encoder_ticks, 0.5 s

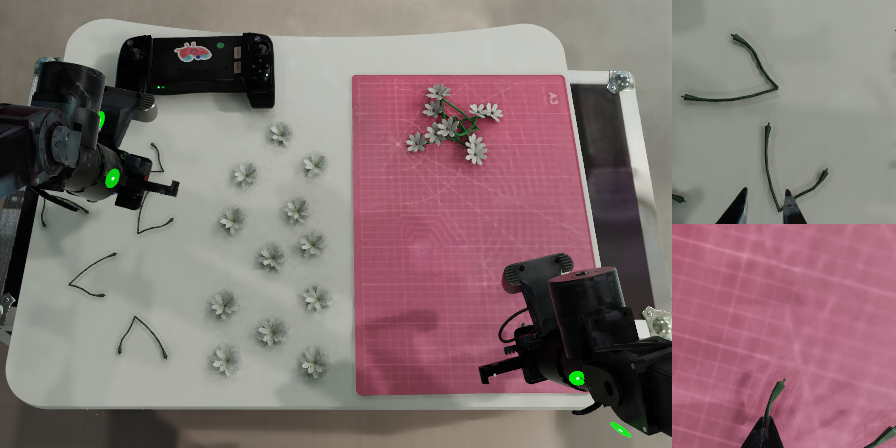R joints 12 77 16 -4 -1 1, 224 -241 28, 38 10 -92, 24 -97 -1, 1. L joints -8 112 69 -27 5 8, 415 229 62, 31 -12 -94, -29 -96 3, 17. Camera 0 -4 845, 42 -2 -91, -2 -100 1
2189,2927,2232,2001,2037,2063,1,1962,3325,2836,1741,2099,2144,17

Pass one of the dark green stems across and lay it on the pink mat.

2188,2928,2228,1997,2038,2069,0,1959,3330,2832,1754,2087,2155,18
